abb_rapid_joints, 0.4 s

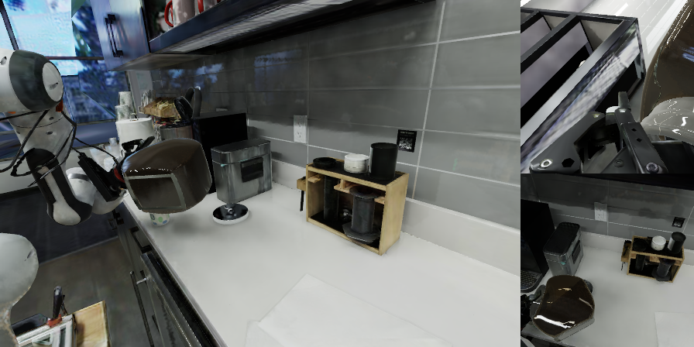R joints 63 27 8 -123 -90 38 43, 362 294 299, 50 -59 63, 31 -56 -77, 26. Camera 228 -463 445, 51 79 -34, 83 -56 -6
MoveAbsJ [63.3,27.2,7.6,-123.4,-90.2,37.8,43.1], vmax, fine, tool0;
g_MoveTo 26.4;

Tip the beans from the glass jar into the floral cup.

MoveAbsJ [61.0,12.3,7.8,-138.5,-91.7,46.6,64.0], vmax, fine, tool0;
g_MoveTo 0.1;
